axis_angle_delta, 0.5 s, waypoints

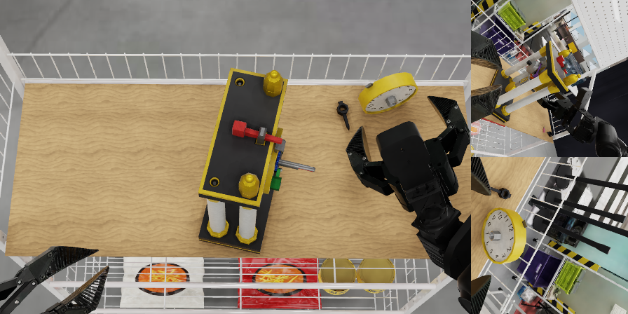R 676 -186 71, 88 10 -46, 30 -88 38, 94. L 423 194 186, 62 -76 -20, -75 -50 -43, 20. Camera 238 30 1025, 35 0 -94, 1 -100 0

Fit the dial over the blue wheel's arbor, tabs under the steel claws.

right position: 3.7 0.3 -2.1; rotation: -0.75 0.11 0.65 0.2; gripper: 9.4
left position: 0.0 0.0 0.0; rotation: -0.39 0.49 -0.78 0.1; gripper: 2.1
